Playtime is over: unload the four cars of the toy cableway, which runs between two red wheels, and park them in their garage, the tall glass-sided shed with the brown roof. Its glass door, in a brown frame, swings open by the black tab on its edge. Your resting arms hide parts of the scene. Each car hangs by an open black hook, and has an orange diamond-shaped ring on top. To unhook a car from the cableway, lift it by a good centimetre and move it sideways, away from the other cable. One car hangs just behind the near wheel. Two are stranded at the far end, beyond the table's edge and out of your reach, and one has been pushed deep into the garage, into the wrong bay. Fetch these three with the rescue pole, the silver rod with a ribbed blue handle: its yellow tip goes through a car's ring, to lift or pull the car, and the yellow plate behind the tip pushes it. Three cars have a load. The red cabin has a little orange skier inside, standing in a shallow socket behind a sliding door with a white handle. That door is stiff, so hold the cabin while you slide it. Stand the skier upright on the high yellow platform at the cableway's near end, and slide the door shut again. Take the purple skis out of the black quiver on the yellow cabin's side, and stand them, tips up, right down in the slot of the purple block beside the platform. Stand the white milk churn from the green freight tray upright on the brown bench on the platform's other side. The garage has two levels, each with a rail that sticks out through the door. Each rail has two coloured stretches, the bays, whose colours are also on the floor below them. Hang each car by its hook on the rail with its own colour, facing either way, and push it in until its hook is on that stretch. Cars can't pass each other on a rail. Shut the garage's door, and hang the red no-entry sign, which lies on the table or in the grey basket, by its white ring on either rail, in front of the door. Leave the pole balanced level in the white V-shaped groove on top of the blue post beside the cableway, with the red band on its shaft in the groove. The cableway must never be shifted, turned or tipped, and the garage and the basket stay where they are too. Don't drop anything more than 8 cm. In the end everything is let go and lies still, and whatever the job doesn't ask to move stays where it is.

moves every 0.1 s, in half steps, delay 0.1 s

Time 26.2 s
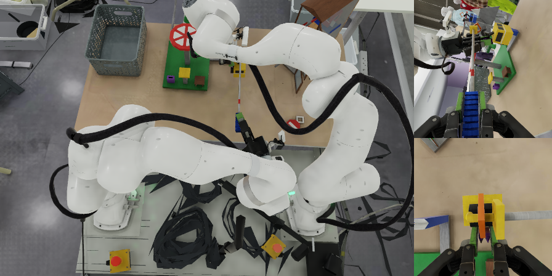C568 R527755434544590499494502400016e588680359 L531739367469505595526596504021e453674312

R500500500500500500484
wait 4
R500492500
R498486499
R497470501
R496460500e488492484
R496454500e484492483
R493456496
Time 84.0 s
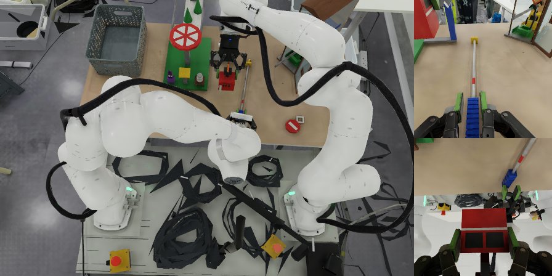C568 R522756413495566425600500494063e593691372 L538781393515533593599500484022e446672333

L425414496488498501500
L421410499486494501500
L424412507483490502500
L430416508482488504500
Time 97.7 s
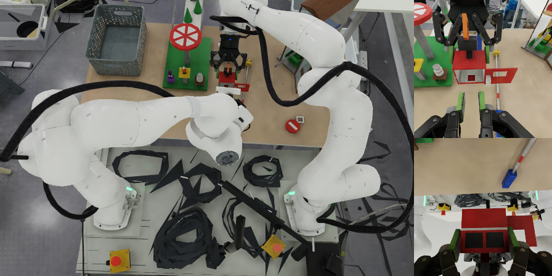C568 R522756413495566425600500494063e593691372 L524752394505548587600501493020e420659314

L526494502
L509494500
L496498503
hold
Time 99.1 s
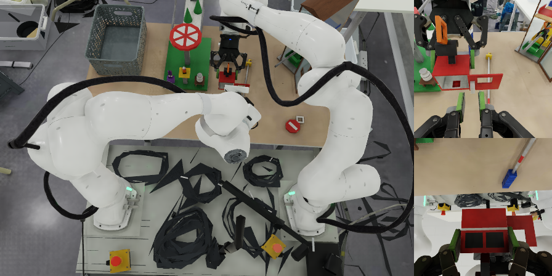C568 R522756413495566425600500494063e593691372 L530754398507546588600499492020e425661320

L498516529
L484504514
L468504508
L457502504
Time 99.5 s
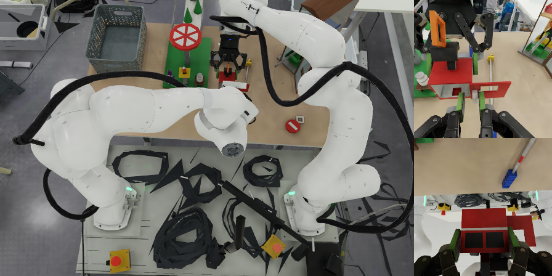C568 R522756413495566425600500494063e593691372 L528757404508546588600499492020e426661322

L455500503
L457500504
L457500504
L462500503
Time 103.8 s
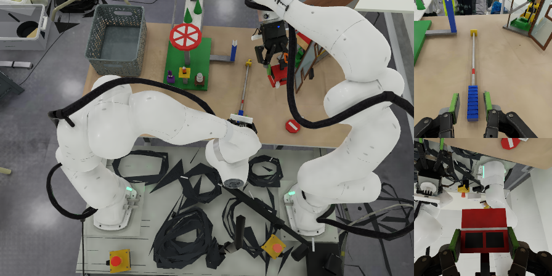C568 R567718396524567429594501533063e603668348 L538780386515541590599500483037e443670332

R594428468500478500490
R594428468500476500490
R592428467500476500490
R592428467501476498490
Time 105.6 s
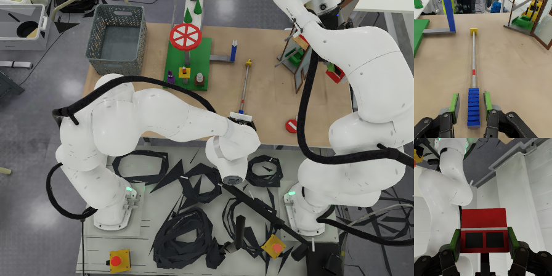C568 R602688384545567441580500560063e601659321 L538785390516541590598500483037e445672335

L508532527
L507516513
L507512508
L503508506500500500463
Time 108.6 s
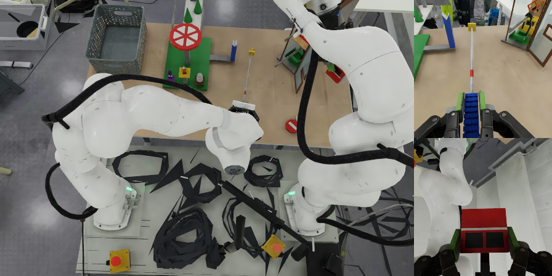C568 R603688384545567441580500560063e601659321 L540771396517538591598500482021e439668332

L498490499
hold
hold
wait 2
L493482514503500506490
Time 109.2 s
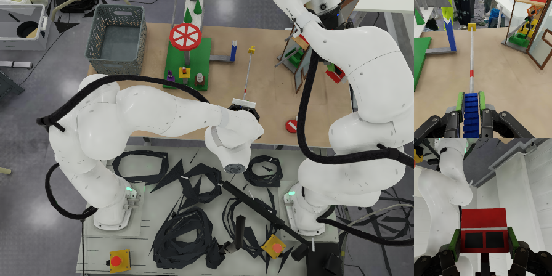C568 R603688384545567441580500560063e601659321 L540768396517539591598500482021e437666330

L486466527503500511490
L469432554505500521490
L461412570506502528490
L454398582506502531490
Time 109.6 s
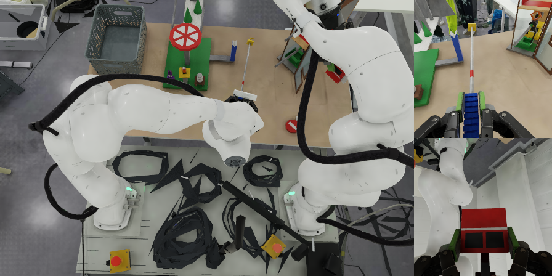C568 R603688384545567441580500560063e601659321 L536759404513537592598512482021e433664328

L455402580505502532490
L454406582505500534490
L455408585506500535490
L454414591508498536490
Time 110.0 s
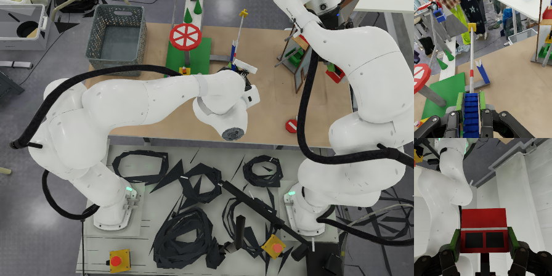C568 R603688384545567441580500560063e601659321 L526738421505534594591537482021e424661323

L453418593508496536490
L452424599510494537490
L450426603512492538490
L450436607512492541490
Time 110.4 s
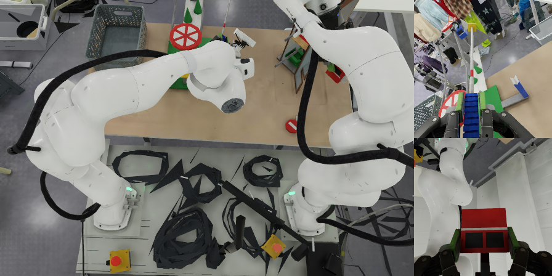C568 R603688384545567441580500560063e601659321 L515720441493527596578561488021e422661324

L452440608512492541490
L451456610511494540490
L450472612509496539490
L450502616504498539490
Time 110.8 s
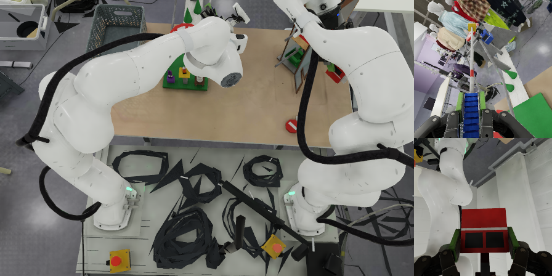C568 R603688384545567441580500560063e601659321 L503709463481516597556583498021e424663332

L451518619504500539490
L456528617503500533490
L465530613502500530490
L485522601501500519490
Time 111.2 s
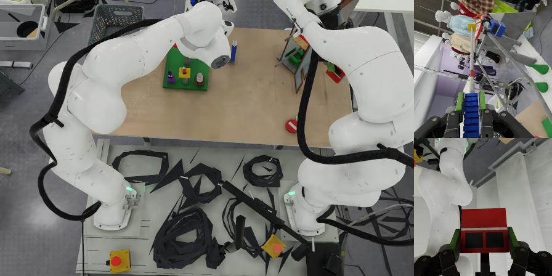C568 R603688384545567441580500560063e601659321 L492713486477508597533595500021e427668345

L501516591500502509490
L512506563
L511500544
L506500519
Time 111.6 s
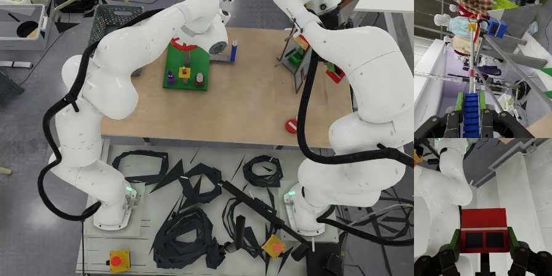C568 R603688384545567441580500560063e601659321 L491717502477507597526596499021e431675356

L503502506
hold
hold
hold
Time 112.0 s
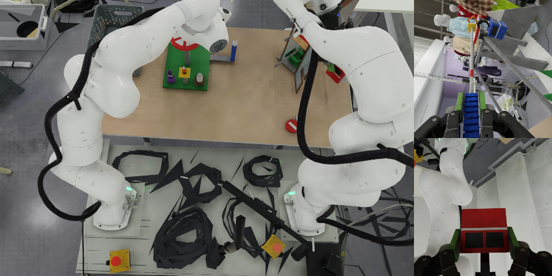C568 R603688384545567441580500560063e601659321 L492717504477507597526596499021e431676357

L502498505
L503496511
L504496522
L506498531
L506500535502498501490
L507500533
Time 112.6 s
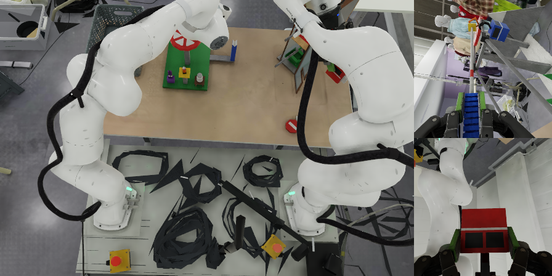C568 R603688384545567441580500560063e601659321 L492716508477506597526597500021e432678360

L507494526
L506488519
L504482509
L502480505
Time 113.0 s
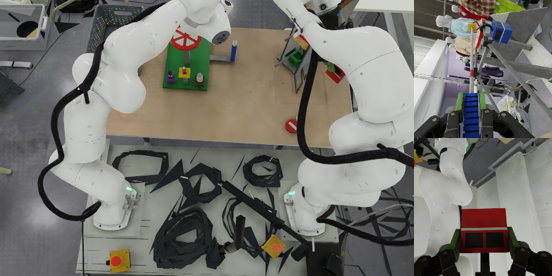C568 R603688384545567441580500560063e601659321 L493714512476506597526597501021e434681363

L504482502
L506482501
L519488499
L530494498
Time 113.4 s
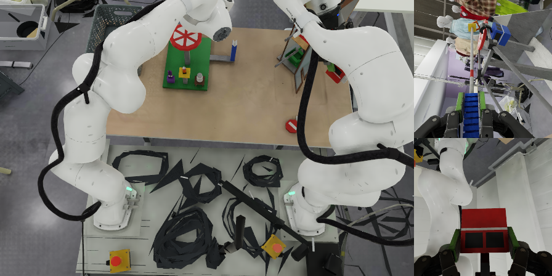C568 R603688384545567441580500560063e601659321 L494711512476506597526597501021e434681363

L541500499
L543500500
L543498500
L543496500
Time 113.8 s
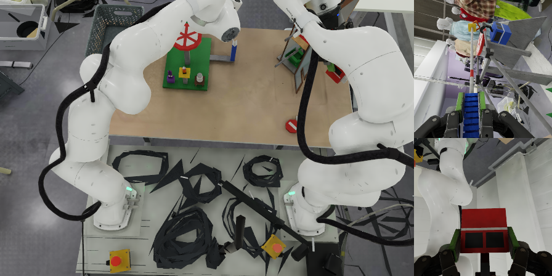C568 R603688384545567441580500560063e601659321 L502710512477506597526597500021e438684364

L532498499
L522500501
L508500502
hold
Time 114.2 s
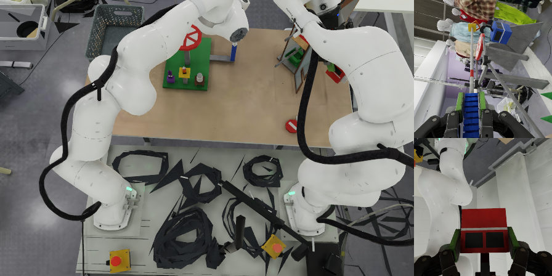C568 R603688384545567441580500560063e601659321 L508710511476506597526597501021e441688365

hold
hold
hold
hold
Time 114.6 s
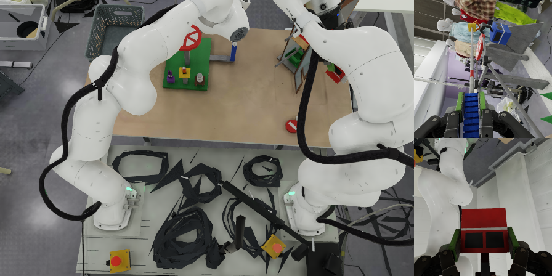C568 R603688384545567441580500560063e601659321 L509710512476506597526597501021e441688365

hold
hold
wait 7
L498500490500504500490
L497502480500508500490
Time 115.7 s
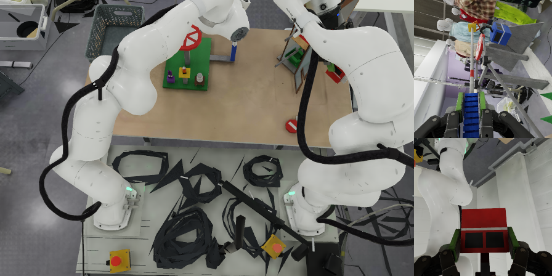C568 R603688384545567441580500560063e601659321 L509710512476506597526597500021e441687365

L494504460500514500490
L489504449500518500490
L487508430500524500490
L485508417502528501490
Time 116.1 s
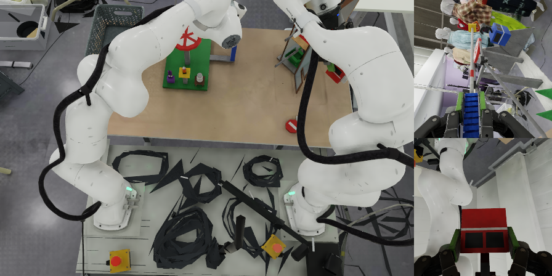C568 R603688384545567441580500560063e601659321 L508711504486507599526597497021e435679359

L482512398502532501490
L482512389500534500490
L482512384500532500490
L483510387500530500490
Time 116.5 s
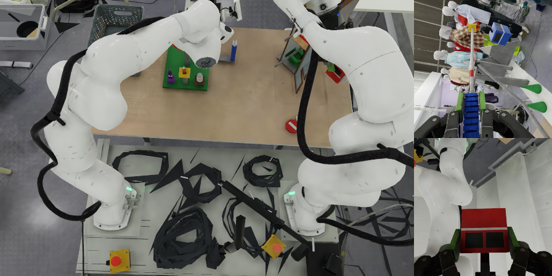C568 R603688384545567441580500560063e601659321 L507713483509507599523597491021e425667343

L488514387500526500490
L491514384499522502490
L494510384499516502490
L498510384499512502490
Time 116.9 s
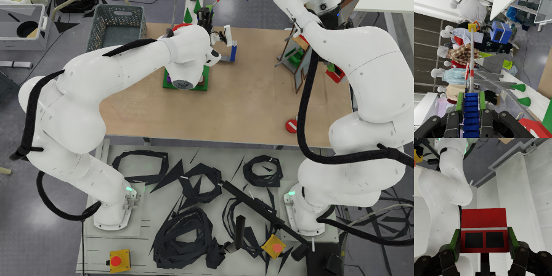C568 R603688384545567441580500560063e601659321 L505715460527507596520597487021e416660326

L497510385499508502490
L499512386
L502510386500502500490
L504508386499502502490
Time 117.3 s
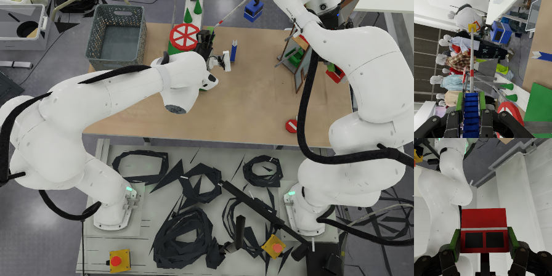C568 R603688384545567441580500560063e601659321 L507717437533508594518597485021e409658310

L507504388499504502490
L508500391498504499490
L515496390499506497490
L517494396499506497490
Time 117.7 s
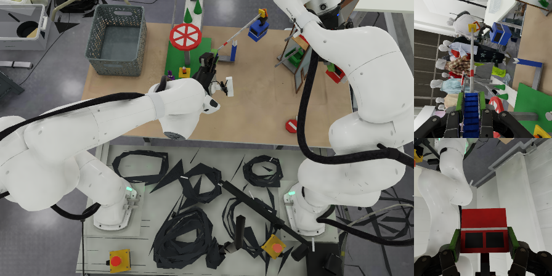C568 R603688384545567441580500560063e601659321 L510717413537509593517597484021e401660297

L520488407500508496490
L519488417500508496490
L514492435499508497490
L512492448499506497490
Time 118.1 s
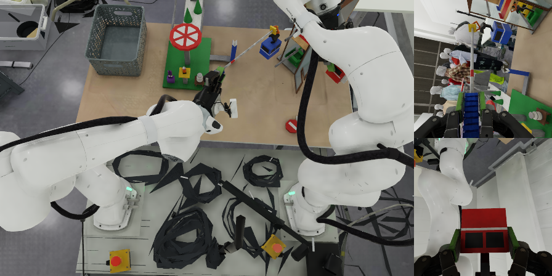C568 R603688384545567441580500560063e601659321 L516714395543508590518597483021e394663289

L507494465499504497490
L506496476
L498500490
L496500498
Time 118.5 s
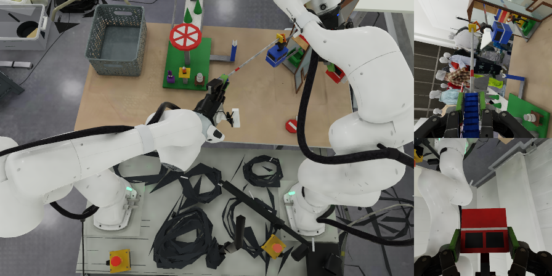C568 R603688384545567441580500560063e601659321 L518713388546507589518597483021e392664286

L495500502
L495502502
L495502502
L495502502
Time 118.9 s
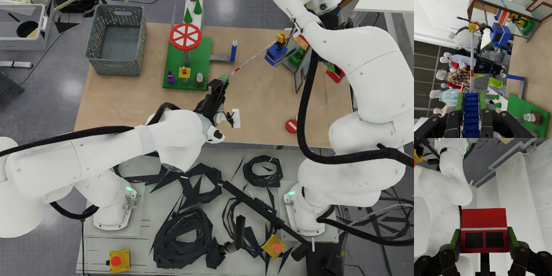C568 R603688384545567441580500560063e601659321 L518713387545507589518597483021e392664286

hold
hold
hold
hold
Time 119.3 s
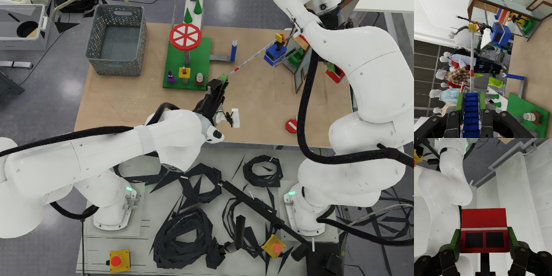C568 R603688384545567441580500560063e601659321 L517713388545507589519597482021e392664286

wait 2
L504500502
L506500506500502500490
L516500513
L523500517
L533502524
L535502528
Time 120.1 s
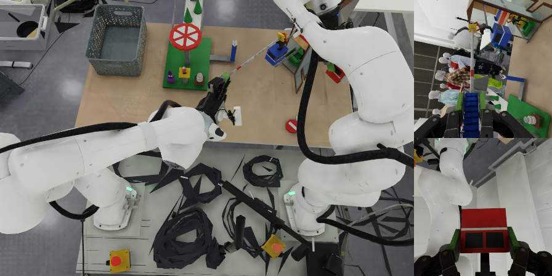C568 R603688384545567441580500560063e601659321 L520713390546508589518597482021e394663289

L538504531
L539504532
L538506531501502498490
L535508528
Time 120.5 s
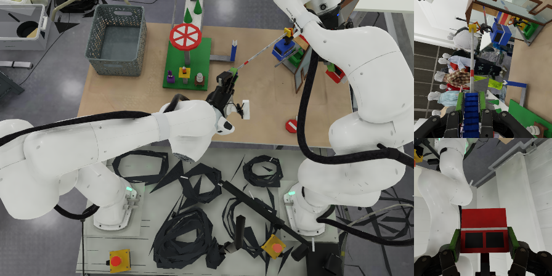C568 R603688384545567441580500560063e601659321 L527714396546508589518597482021e402660296

L529510527
L528510524
L526510523
L526512523
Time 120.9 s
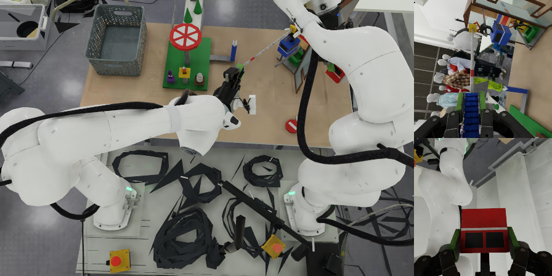C568 R603688384545567441580500560063e601659321 L532716401546508588519597482021e408659303

L532508526499500502490
L536504530
L544502537
L547504539498502504490
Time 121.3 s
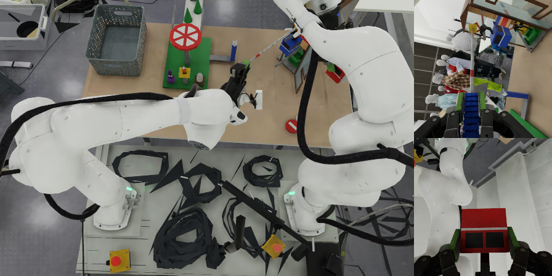C568 R603688384545567441580500560063e601659321 L538717406546508588518597481021e413659310

L554502542
L557496546
L561496548499500502490
L562498546
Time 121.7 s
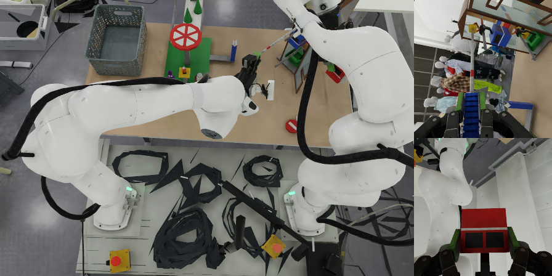C568 R603688384545567441580500560063e601659321 L548717415547510588517597480021e421660320

L561496548498500504490
L561496548
L560498550
L561500548496500503490
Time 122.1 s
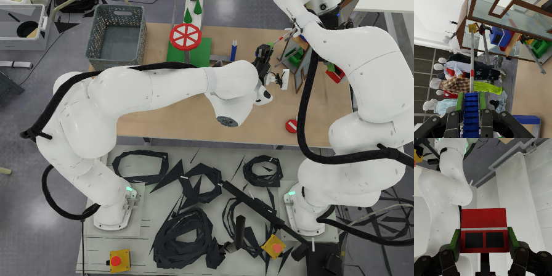C568 R603688384545567441580500560063e601659321 L560716424546511588515597480021e429664331

L561498548
L562496546
L556498543
L552502539498500504490
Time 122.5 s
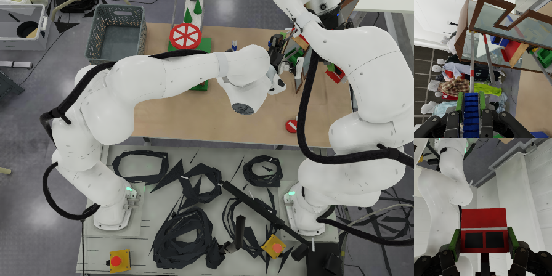C568 R603688384545567441580500560063e601659321 L571715433546512588515597479021e437670341

L539498532
L533496527
L522502518
L518504512
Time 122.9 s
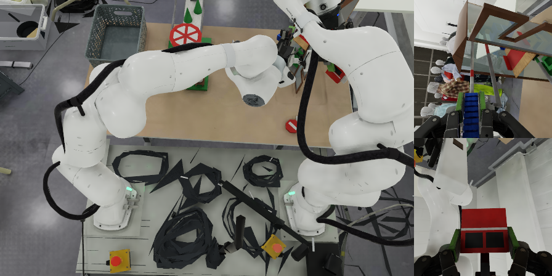C568 R603688384545567441580500560063e601659321 L579714439546513588513597479021e443675346

L506502506
L496500498
L487502491
L479504484
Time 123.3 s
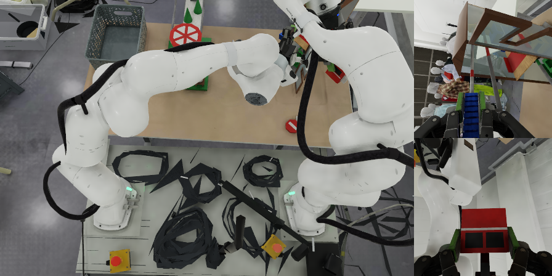C568 R603688384545567441580500560063e601659321 L580714440546513588513597479021e444676347

L472504481
L467504478
L446506460
L428508444501500498490
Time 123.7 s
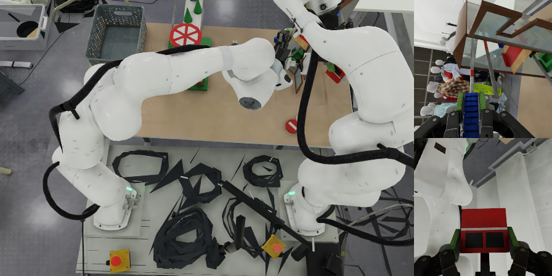C568 R603688384545567441580500560063e601659321 L574714435546514588513597478021e439671342

L410510430
L407510428502500496490
L407514428503500495490
L407514428
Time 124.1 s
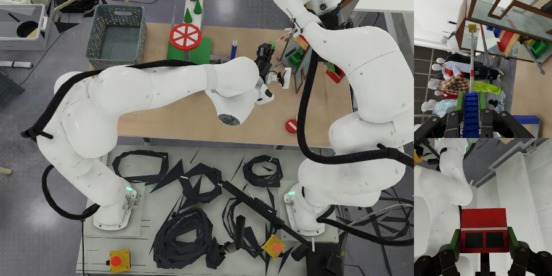C568 R603688384545567441580500560063e601659321 L557715421546512588515597479021e427663328

L408512426504500497490
L411510428504500497490
L432508446
L453508461
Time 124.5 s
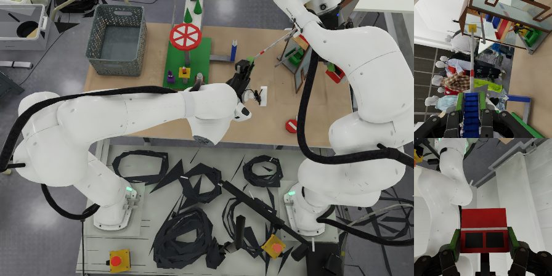C568 R603688384545567441580500560063e601659321 L539717407547509588517597481021e415659311

L482504488
L496506498
L504504502
L504504502
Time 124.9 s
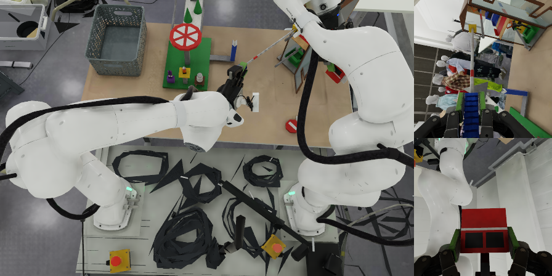C568 R603688384545567441580500560063e601659321 L535718403547509588517597481021e410659306

hold
hold
hold
hold
hold
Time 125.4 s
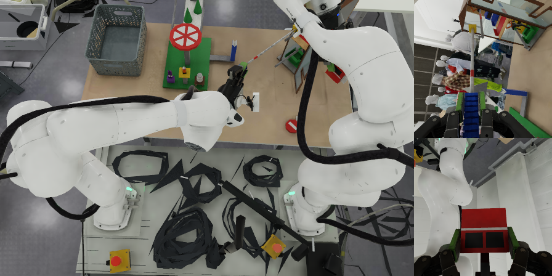C568 R603688384545567441580500560063e601659321 L535718404547509588517597481021e410659306

hold
L494492481499498497490
L491482461500498496490
R494516508497506501490 L480470419502494496490
R485532515497510501490 L469470393502492496490
R471564532496520503490 L462494380504488500490
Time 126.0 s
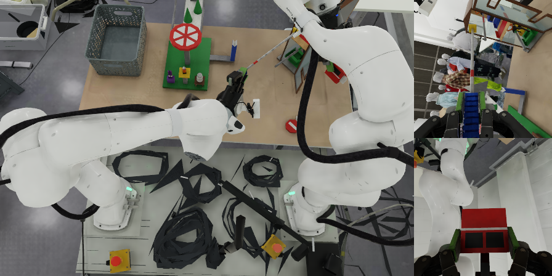C568 R602690385543567439581500559063e602660323 L533714393545508589520596482021e406659300

R462584541498526504490 L460514384506486506490
R453592545497526505490 L457542389505484507490
R454588548496524503490 L458542387504484505490
R449574550499512497490 L450542390503486499490
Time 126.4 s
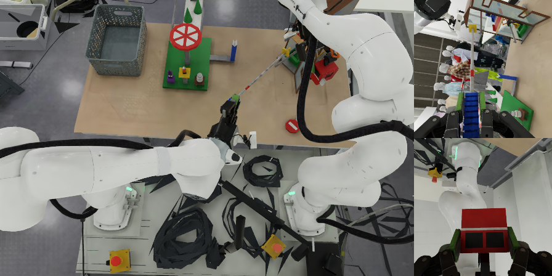C568 R594707393531566431590503544063e606663336 L526718369537506593519597487021e397662289

R447564553500502496490 L448542393498490495490
R445550557501486489490 L459528419497494494490
R448540559503476486490 L469518447498494495490
R447536558503466486490 L487508482
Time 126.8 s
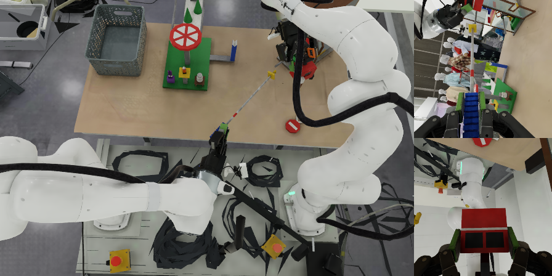C568 R583720404536564432589499546063e605670350 L517726349531505595522597487021e392664285

R447534553503462486490 L497504496
R456546536502466492490
R460562520500470500490
R471582496499476511490
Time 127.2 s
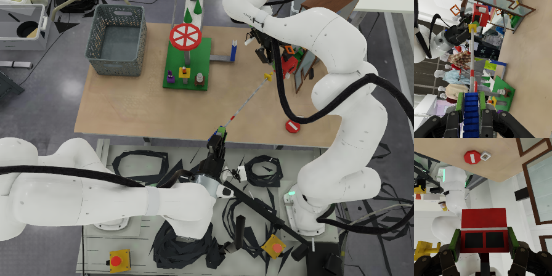C568 R572730413556562445574493567063e597678360 L516726347529505595523596487021e392664285

R475590482500478513490
R485574476500484513490
R492550480500490509490e503478472
R499518493499496506490e498488483
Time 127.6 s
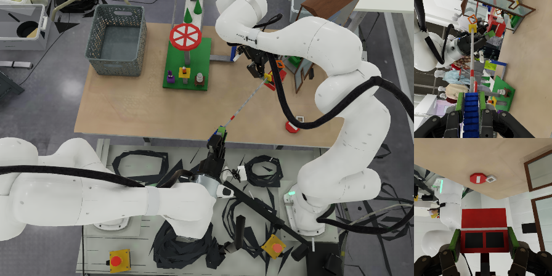C568 R567746410558566452565499576063e598676358 L516726347529505595523596487021e392664285

R499506497
hold
hold
hold
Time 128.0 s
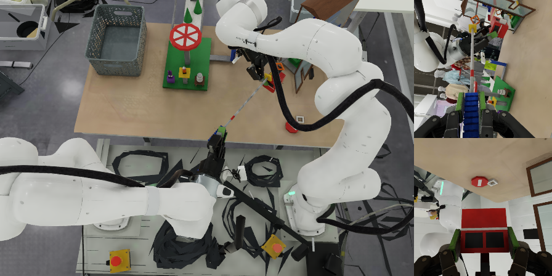C568 R566748409557567452564501577063e598675357 L516726347530505595523596487021e392664285

hold
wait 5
L506502506
L510502510
L523504521
